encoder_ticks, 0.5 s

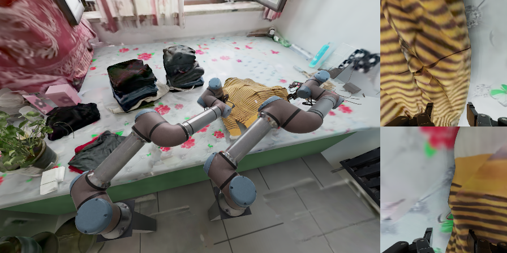R joints 30 -25 32 -114 -75 -60, 645 -1023 68, 36 -11 -92, -2 99 -13, 51. L joints 35 -22 32 -130 -86 -46, 695 -429 69, 35 -37 -86, 19 93 -32, 50. Camera -110 -63 844, 61 -9 -79, -15 -99 0
2388,1766,2417,750,1190,1366,51,2443,1796,2416,571,1073,1526,50

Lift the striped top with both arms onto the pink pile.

2378,1726,2416,793,1193,1356,51,2446,1731,2469,582,1071,1529,51
